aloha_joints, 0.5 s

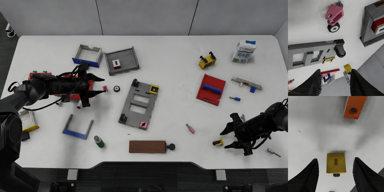R joints -15 93 -34 30 48 40, 196 -279 34, -8 39 -92, -98 -19 1, 43. L joints 4 101 -51 -73 47 -25, 369 180 114, 36 -66 -65, 92 13 38, 34. Camera -14 16 840, 43 1 -90, 2 -100 0
[0.062, 1.762, -0.897, -1.280, 0.814, -0.442, 0.34, -0.263, 1.626, -0.588, 0.524, 0.841, 0.692, 0.43]

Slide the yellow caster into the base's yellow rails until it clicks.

[0.062, 1.762, -0.897, -1.280, 0.814, -0.442, 0.35, -0.237, 1.672, -0.555, 0.578, 0.762, 0.637, 0.43]
